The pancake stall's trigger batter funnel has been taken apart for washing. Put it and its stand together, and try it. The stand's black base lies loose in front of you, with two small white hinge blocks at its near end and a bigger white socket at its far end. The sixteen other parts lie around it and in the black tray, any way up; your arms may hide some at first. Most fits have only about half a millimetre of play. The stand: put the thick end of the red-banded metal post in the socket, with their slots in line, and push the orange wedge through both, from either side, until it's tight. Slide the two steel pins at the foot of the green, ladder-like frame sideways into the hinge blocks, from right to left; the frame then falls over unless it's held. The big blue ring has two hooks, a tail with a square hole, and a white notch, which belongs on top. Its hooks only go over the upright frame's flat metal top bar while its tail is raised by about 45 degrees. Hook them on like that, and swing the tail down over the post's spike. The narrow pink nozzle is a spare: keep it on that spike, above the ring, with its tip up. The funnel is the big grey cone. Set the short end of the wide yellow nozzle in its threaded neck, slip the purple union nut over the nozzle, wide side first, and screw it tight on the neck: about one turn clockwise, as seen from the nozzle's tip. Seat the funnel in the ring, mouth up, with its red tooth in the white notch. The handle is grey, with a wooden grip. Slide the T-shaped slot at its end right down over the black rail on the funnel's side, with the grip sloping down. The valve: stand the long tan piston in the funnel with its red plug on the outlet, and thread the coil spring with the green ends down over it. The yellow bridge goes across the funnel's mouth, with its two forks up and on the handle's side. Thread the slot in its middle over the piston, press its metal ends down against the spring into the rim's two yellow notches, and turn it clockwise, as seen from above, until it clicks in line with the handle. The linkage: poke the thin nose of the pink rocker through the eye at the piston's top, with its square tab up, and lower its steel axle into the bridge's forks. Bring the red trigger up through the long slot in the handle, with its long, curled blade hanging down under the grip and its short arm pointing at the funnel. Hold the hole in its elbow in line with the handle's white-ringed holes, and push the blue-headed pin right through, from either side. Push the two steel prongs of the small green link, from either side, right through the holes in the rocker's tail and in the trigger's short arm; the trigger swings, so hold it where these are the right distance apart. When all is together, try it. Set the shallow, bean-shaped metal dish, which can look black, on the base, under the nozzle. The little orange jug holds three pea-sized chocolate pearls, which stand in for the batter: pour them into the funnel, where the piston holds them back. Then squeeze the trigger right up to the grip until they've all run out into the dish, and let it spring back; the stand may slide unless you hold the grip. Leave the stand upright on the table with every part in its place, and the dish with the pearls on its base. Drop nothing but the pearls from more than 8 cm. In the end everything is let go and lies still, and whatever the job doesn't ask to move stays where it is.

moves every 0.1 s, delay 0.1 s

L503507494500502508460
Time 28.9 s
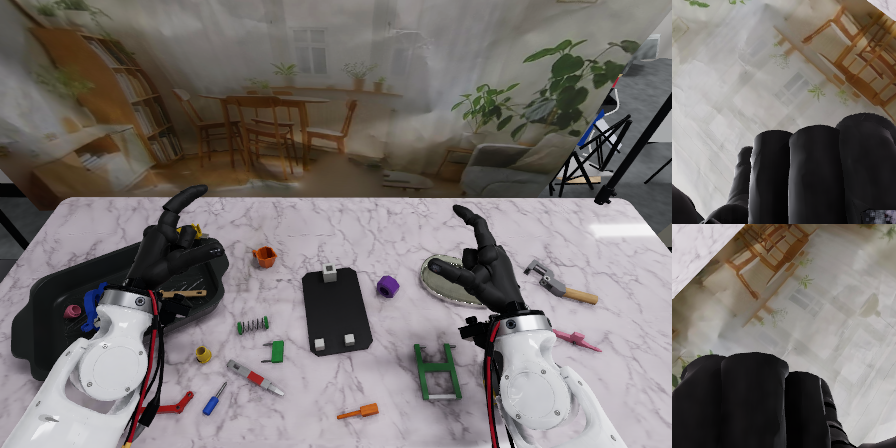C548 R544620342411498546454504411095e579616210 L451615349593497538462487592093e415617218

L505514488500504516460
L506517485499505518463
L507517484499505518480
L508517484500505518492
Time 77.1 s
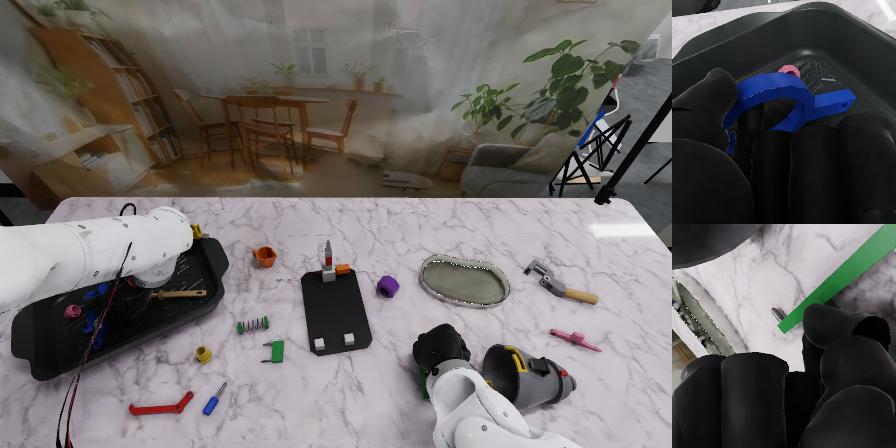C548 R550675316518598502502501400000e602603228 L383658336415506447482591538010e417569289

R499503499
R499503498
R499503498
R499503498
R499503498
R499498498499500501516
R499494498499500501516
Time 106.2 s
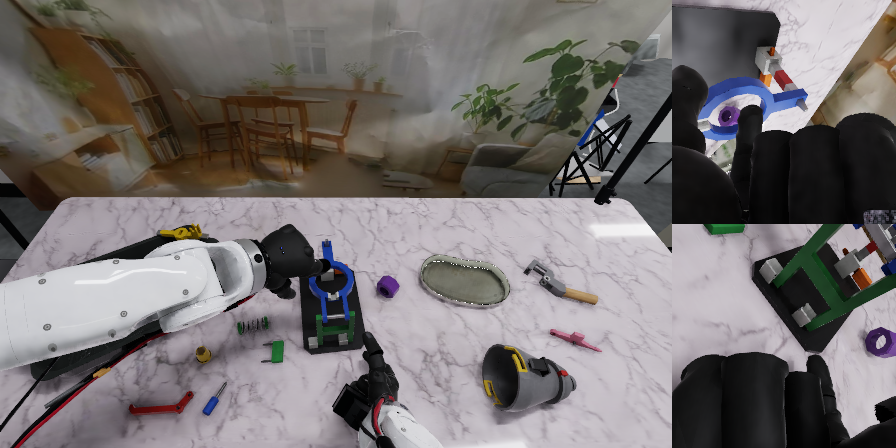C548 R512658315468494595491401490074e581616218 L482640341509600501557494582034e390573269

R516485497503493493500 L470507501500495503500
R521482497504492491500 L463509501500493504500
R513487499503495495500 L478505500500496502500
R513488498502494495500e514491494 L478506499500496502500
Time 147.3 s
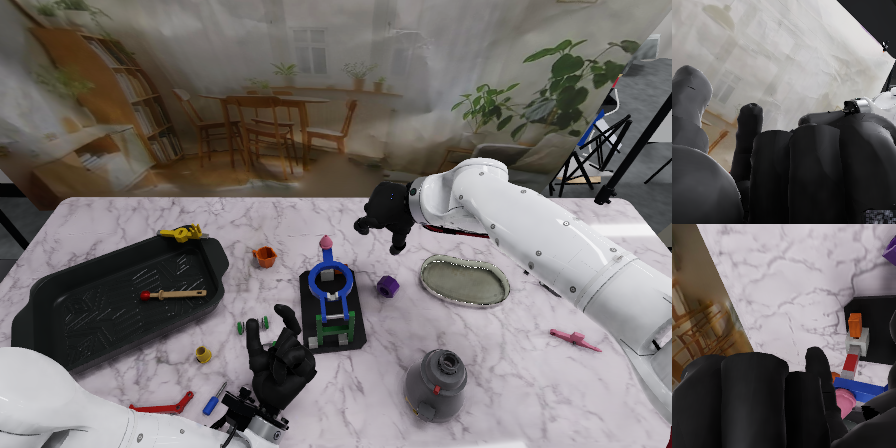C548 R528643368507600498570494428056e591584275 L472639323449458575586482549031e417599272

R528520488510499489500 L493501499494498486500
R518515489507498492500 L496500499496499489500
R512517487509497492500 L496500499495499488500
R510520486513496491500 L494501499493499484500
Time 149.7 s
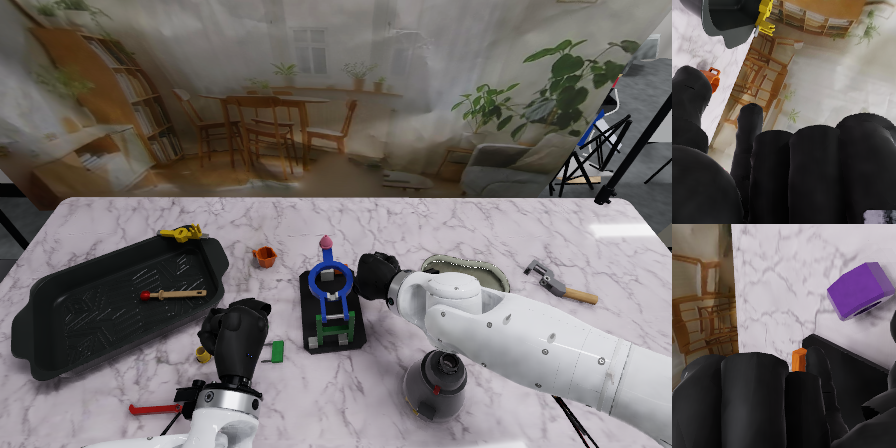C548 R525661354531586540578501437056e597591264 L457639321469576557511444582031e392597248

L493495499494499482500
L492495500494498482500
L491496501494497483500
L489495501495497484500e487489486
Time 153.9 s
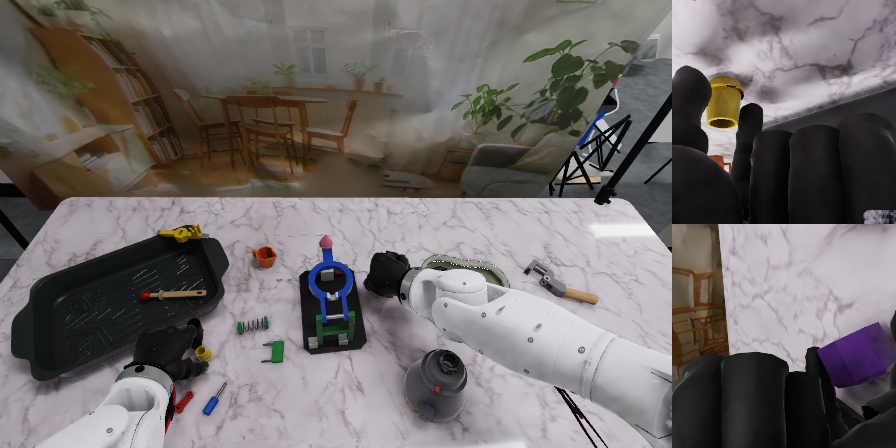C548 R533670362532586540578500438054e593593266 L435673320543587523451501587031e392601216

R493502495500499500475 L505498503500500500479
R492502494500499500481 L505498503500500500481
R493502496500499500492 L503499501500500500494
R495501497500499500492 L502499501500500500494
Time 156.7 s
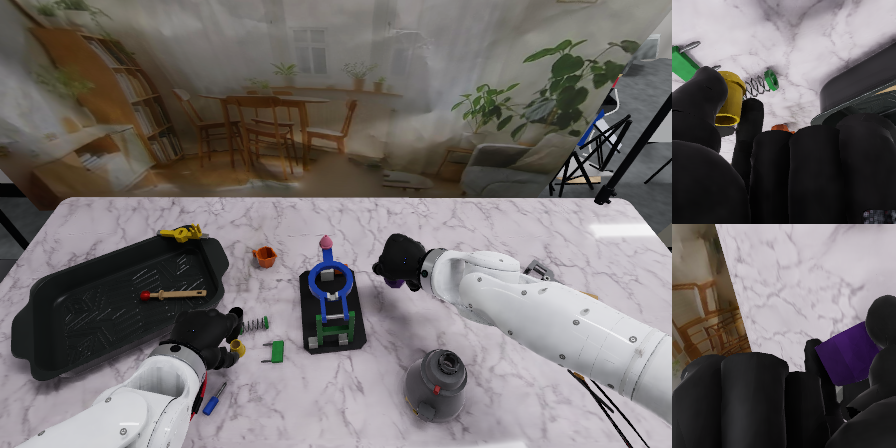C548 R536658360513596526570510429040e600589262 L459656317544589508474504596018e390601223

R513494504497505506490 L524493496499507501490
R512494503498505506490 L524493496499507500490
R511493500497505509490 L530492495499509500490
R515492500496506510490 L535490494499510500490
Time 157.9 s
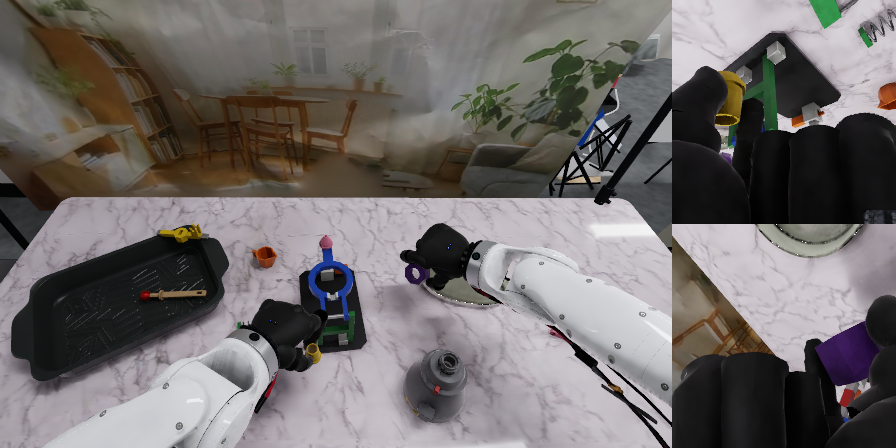C548 R547653356482598509551517415040e607587255 L494647311549586489507509599018e400608235

R511493498498504506490 L521496496499505497490
R509494496497503506490 L522495497499505498490
R510492493496504509490 L528495496499507498490
R514492492496506510490 L535492495500508497490
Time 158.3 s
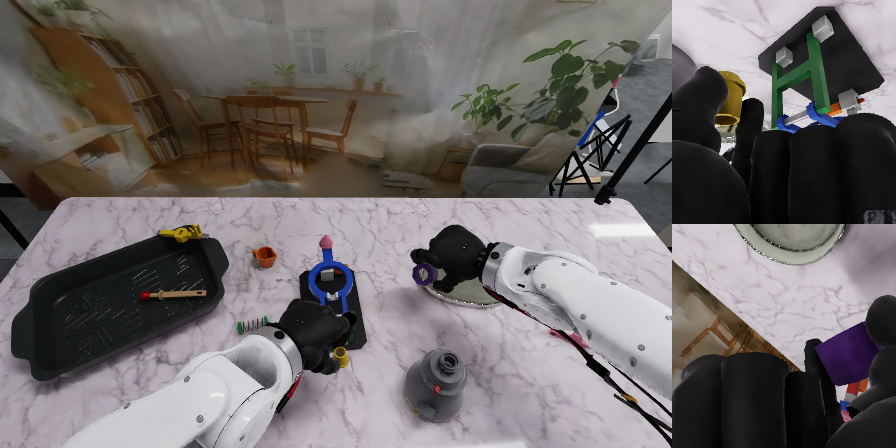C548 R550651353471596504544517412040e609586251 L506644309552584483517509598018e406611238

R510494495498504506490 L522496497500505498490e515507504
R509493493498504506490 L522495498501505500490e516507506
R510491490496505509490 L527494499501506501490
R514492489496505509490 L535491498502508500490
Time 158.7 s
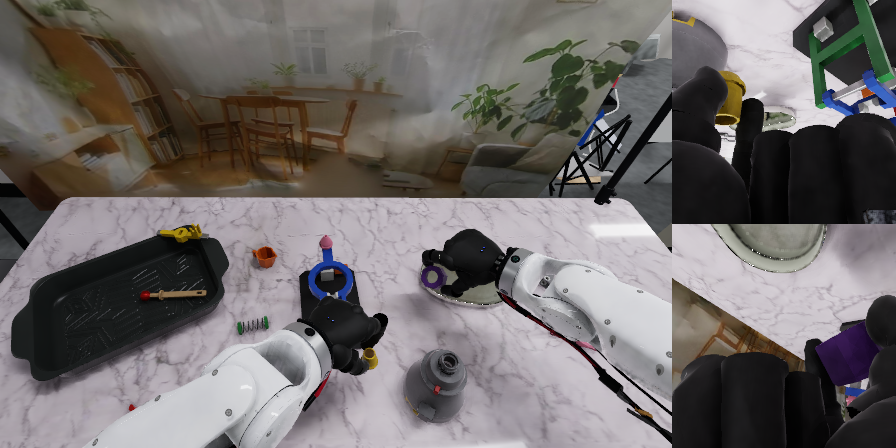C548 R554649349460592501536516408040e612584247 L517641307552583479526508596018e413614242

R509494494498503506490 L522495499501506500490
R509494492497504506490 L522496499501506501490
R510492488496505509490 L528494500502507502490
R513492486496505509490 L535490499503508502490
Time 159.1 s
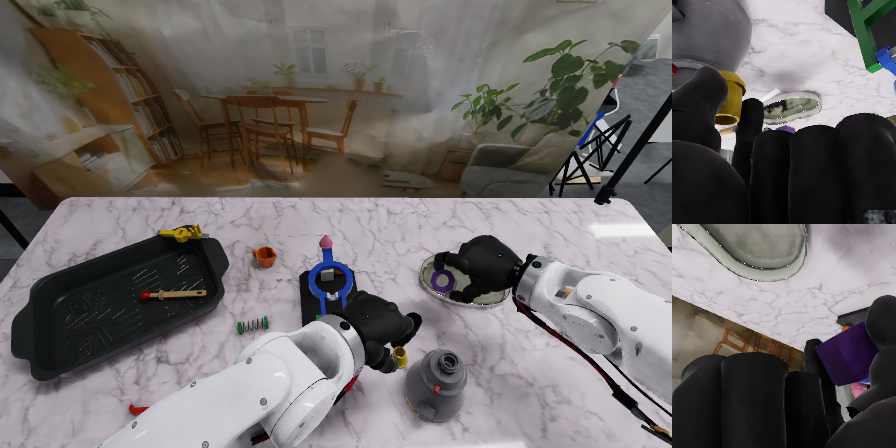C548 R557648345450587498528515405040e615581243 L529638306549584476535506593018e420615248

R509494491498504506490 L522495501502505501490
R509494490498504506490 L523495500502506501490
R510492486496505509490 L528494500502507502490
R513493483495505509490 L535490499502508501490
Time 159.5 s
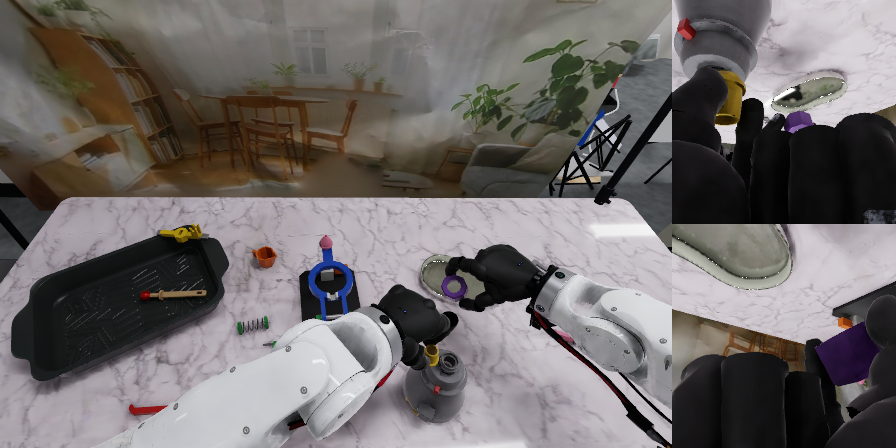C548 R560646339440580497521512403040e618578238 L540635306546585475544503590017e429615253

R508495489498503506490 L522495501502505501490
R510493483497504508490 L507500501
R514490474494507513490 L499503501
R513494480496505508490 L499502501
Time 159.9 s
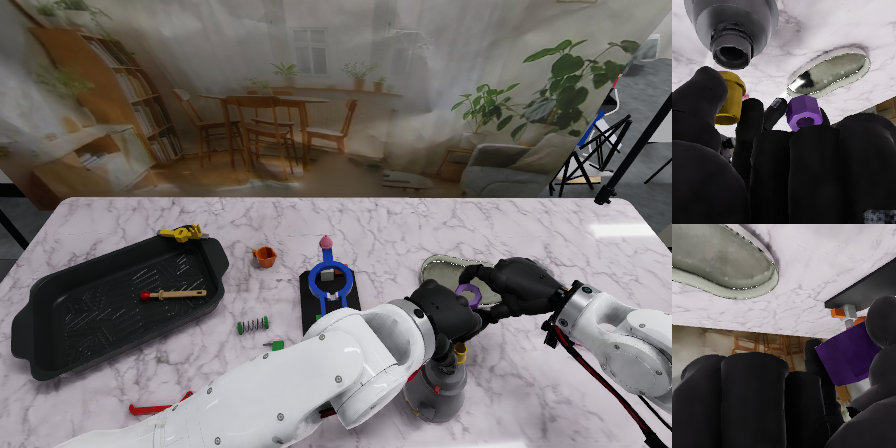C548 R565643331429570497512508401040e621572234 L546633306544586474548502588017e434614257

R509495480496504507490 L499502501
R509493477495505510490 L499502501
R512496476495505509490 L499501501
R506497486497502505490
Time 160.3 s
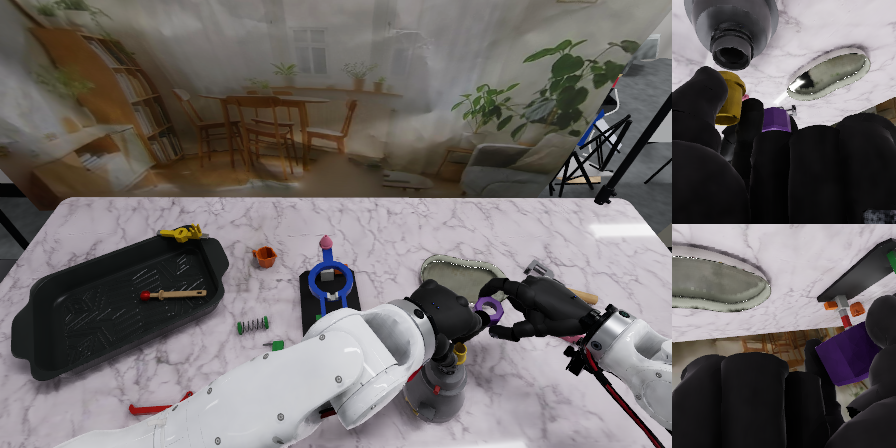C548 R568641322420560498504502400040e623565230 L546633306544586474548502588017e434614257

R505497489498502504490
R506495490498503505490
R506497488498502504490
R505497491499502503490
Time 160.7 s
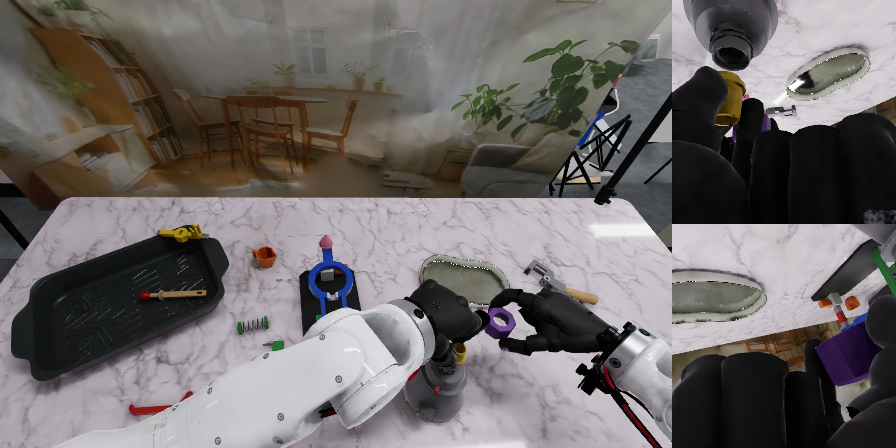C548 R570641318417555498501499400040e624561228 L546633306544586474548502588017e434614257

R504497493499502503490
R504497494499501503490
R504497495499501502490
R504497495499502502490
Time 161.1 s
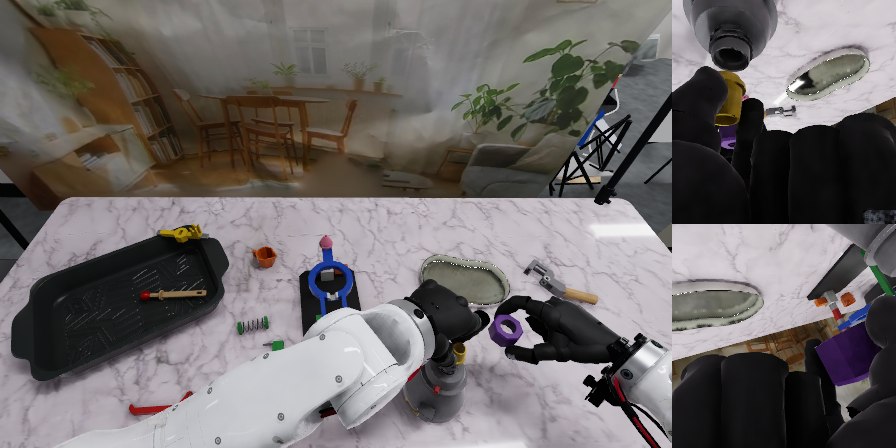C548 R571640315414551499500497400040e624559227 L546633306544586474548502588017e434614257

R503497495499501502490
R502498497
R502497501
R502497502
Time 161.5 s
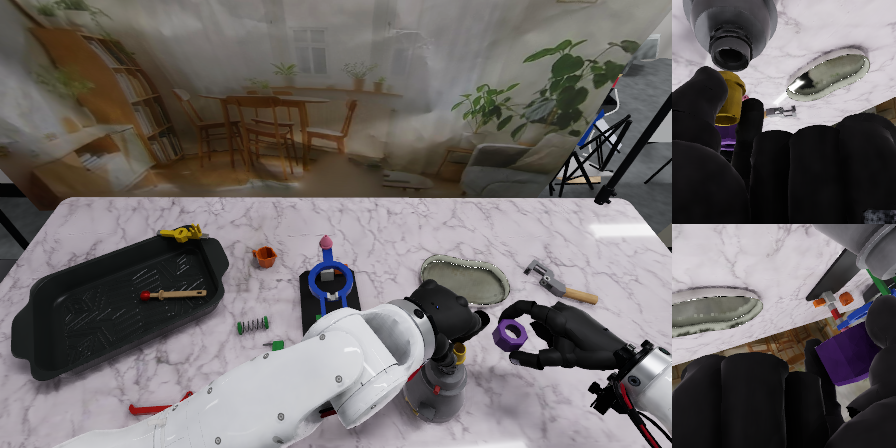C548 R572640313413550499499496400040e624557227 L546633306544586474548502588017e434614257

R502497502
R501498502
R501498502
R501498502
R501498502
R501498501
R501498501
R501498502
R501499502
R501499502
R501499502
R501499502
R501498502
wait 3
L499503500
L499506501
L499508501501500501490
L499508500
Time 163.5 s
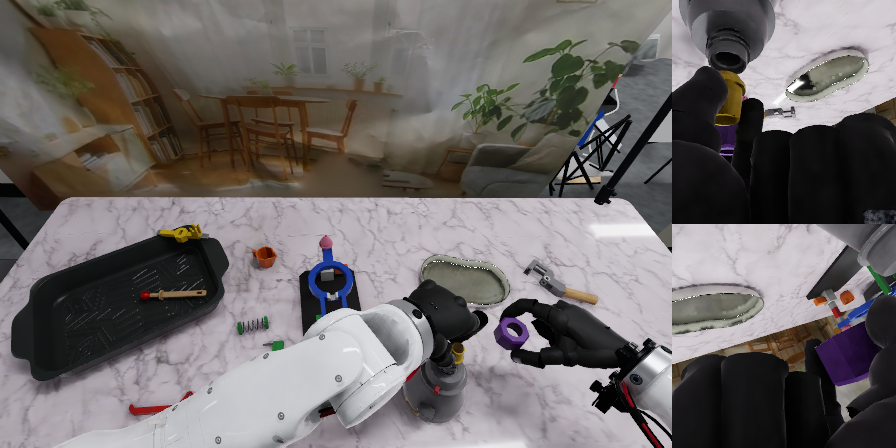C548 R572639313413550499499496400040e624557227 L545635307544586475548502588017e434614257

L500508498
L500508499
L500508498
L500508498
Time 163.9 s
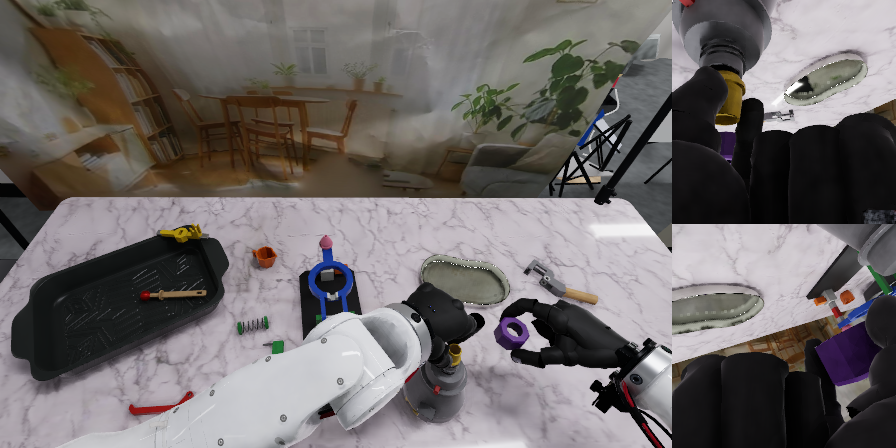C548 R572639313413550499499496400040e624557227 L545637307543587475548501588017e434615256

L500506498
L500506498
L500500500500500500490
hold
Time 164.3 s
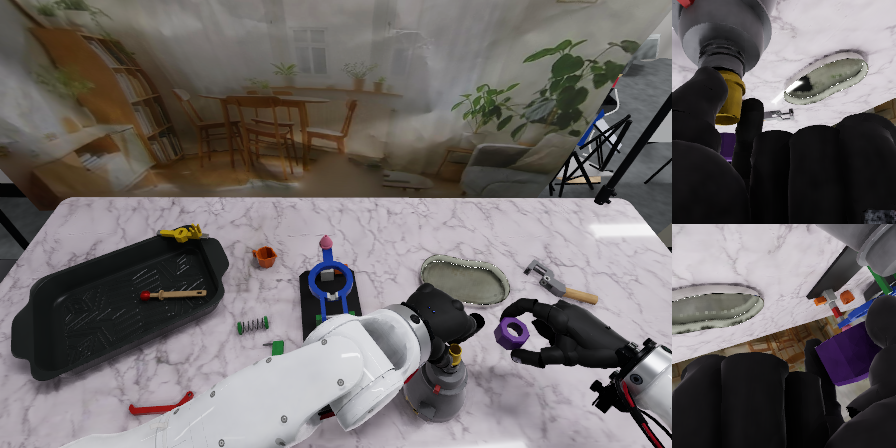C548 R572639313413550499499496400040e624557227 L545637307544586476548500588017e434615256

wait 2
L500498498500500501490
L499496497500500502490
L500496497
L502497498
L502498498
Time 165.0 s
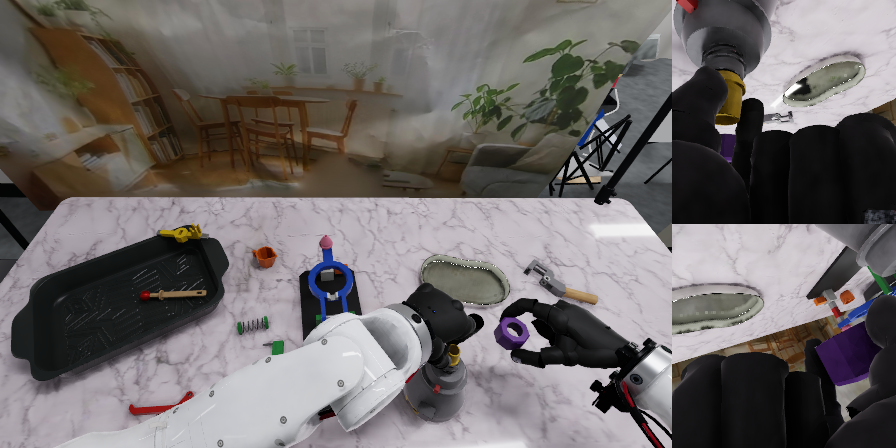C548 R572639313413550499499496400040e624557227 L545637307542587476548502588017e434614257

L502498499
L502498499
L502498499
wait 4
L500501500
L500502500
L500504500
L500506500
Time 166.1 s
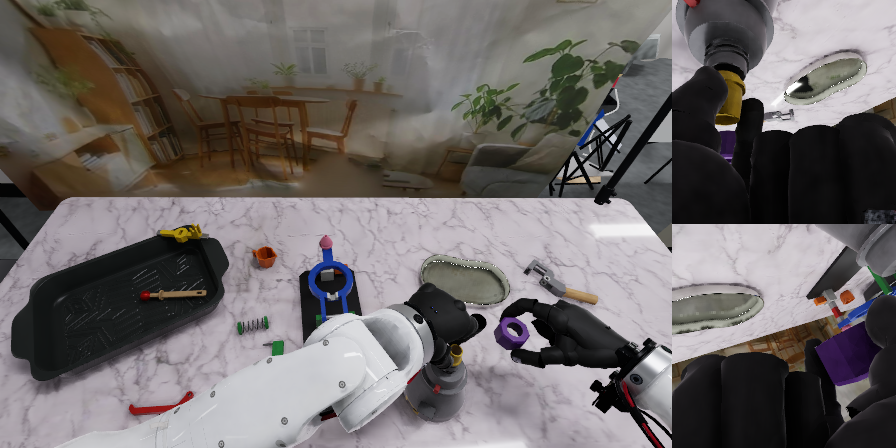C548 R572639313413550499499496400040e624557227 L545636307543587476548501588017e434614257

L500508500
L499508499
L499505499
L499503500
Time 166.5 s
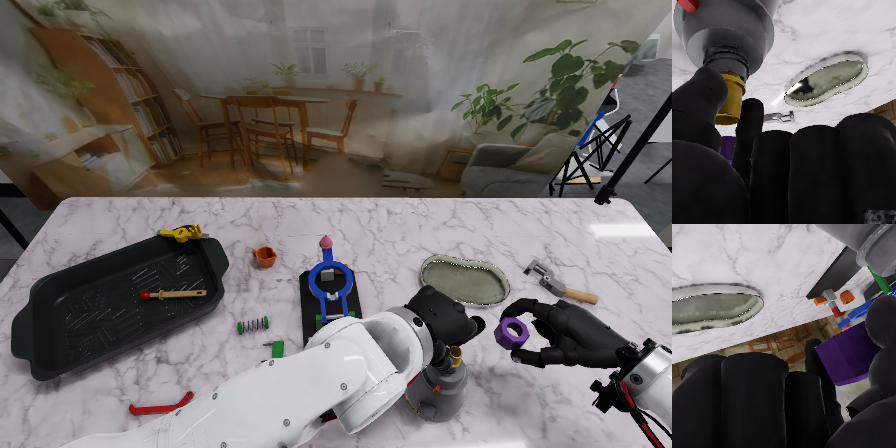C548 R572639313413550499499496400040e624557227 L546638307543587476548501588017e434615256

L499503500
L499503500
L499502500
L499502500
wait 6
L500501500499500500514
L500501500499500500510
L500501500500500500506
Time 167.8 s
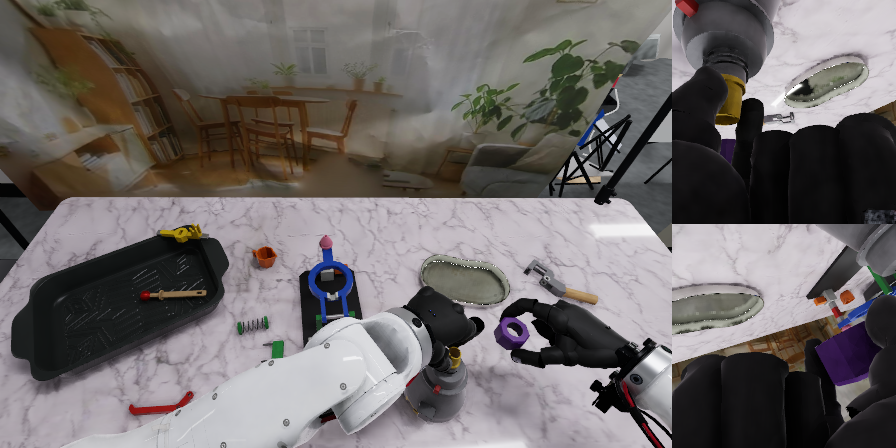C548 R572639313413550499499496400040e624557227 L545639307542587475548502588020e434615256

hold
hold
hold
L499499501500500500516
L497500501500500500516
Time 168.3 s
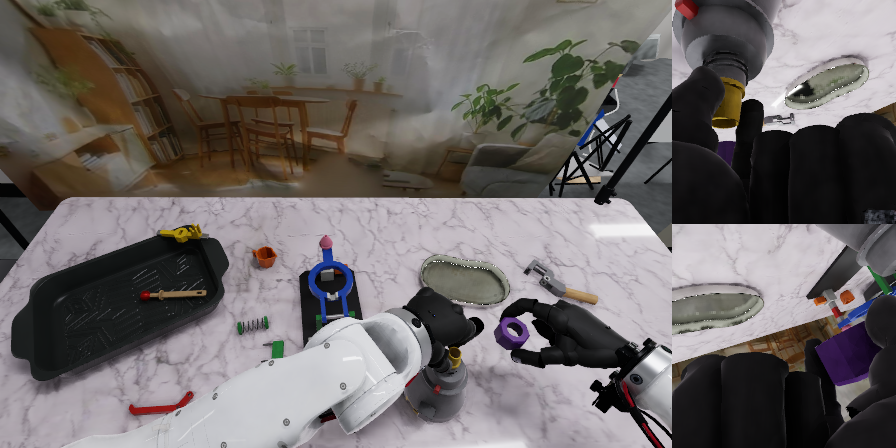C548 R572639313413550499499496400040e624557227 L545639307542587475548502588027e433615256

L495501503500500500508
L495500504
L494487504
L494474504
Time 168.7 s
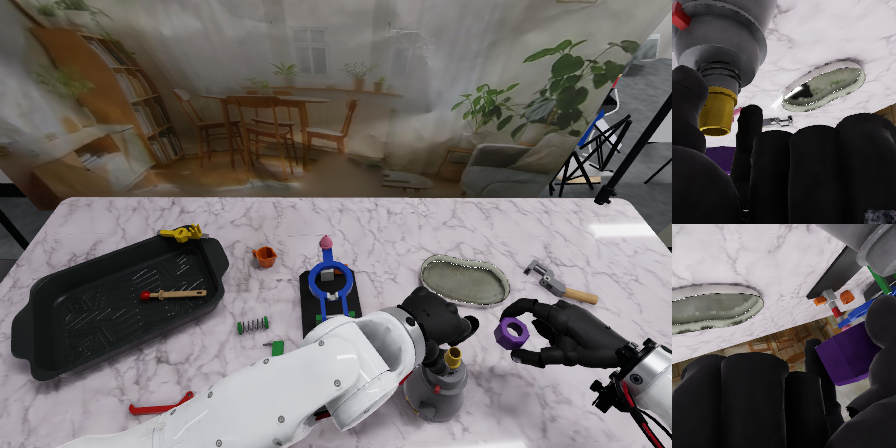C548 R572639313413550499499496400040e624557227 L543639307542587475548503588034e432614257

L495466505
L495466505
L497478504
L500490503
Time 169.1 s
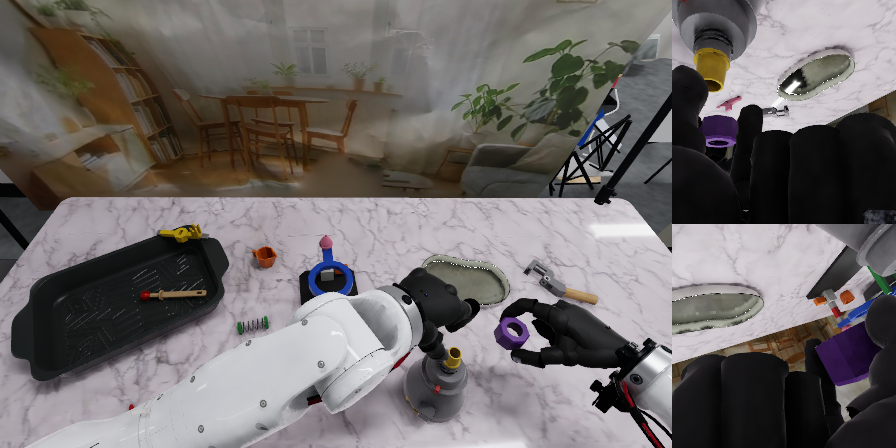C548 R572639313413550499499496400040e624556227 L541628309542587475548502588034e431613259

hold
hold
R492488497500503501490 L492497499504501502496
R483476494501506501490 L485496498509503504500
R477471491501506501490 L481496497511504504500
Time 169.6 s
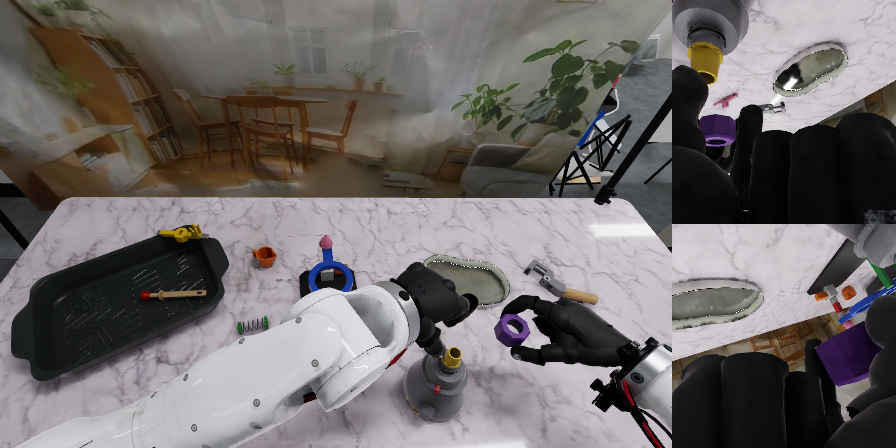C548 R570634313413550504493498400040e624553227 L538627309539590480549498587034e429612259

R483483492500503502490 L490497497507502502500
R479490491500505501490 L489497498508502503500
R472492489499510500490 L485496497510504504500
R466490486499509501490 L483496497511504504500
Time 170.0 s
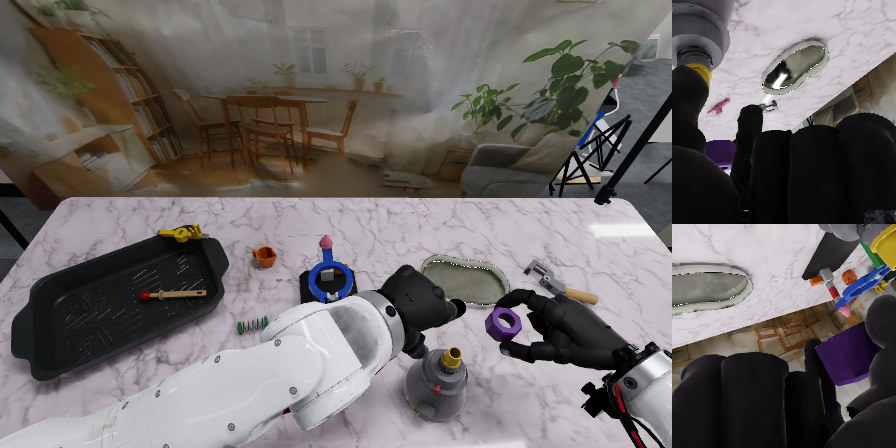C548 R562628311414549514483498401040e624548226 L532627309534594490553490584034e422611259

R468504487499507501490 L486497496511504504500
R471519488498507500490 L488499495511505504500
R470525488497507500490 L489499495511505504500
R482514492498504500490 L489501495513506504500
